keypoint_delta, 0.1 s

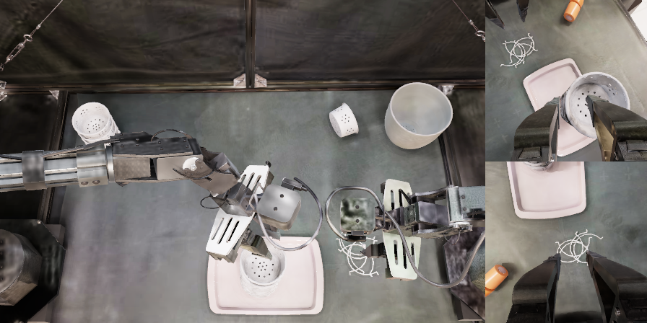R 200 799 198, -32 95 3, 8 -1 100, 26. L 37 745 179, 51 78 -36, -42 -14 -90, 28. Camera 955, -1 92 40, 100 1 0

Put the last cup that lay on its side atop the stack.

R500500500500501495500500504 L491468499500501499503501508
